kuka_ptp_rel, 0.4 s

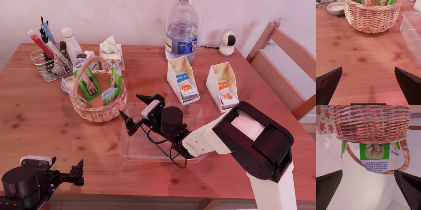R joints 43 120 55 66 -7 0, 392 82 143, 65 76 -4, -76 65 1, 84. L joints -8 15 11 -27 1 -2, 216 271 91, 81 -14 -57, -13 -99 6, 88. Camera -20 0 696, 59 -2 -80, -3 -100 0

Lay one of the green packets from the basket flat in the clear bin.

R: PTP_REL {A1 0.97, A2 1.98, A3 2.90, A4 -0.32, A5 1.08, A6 0.07}
R: GRIP(83.9)
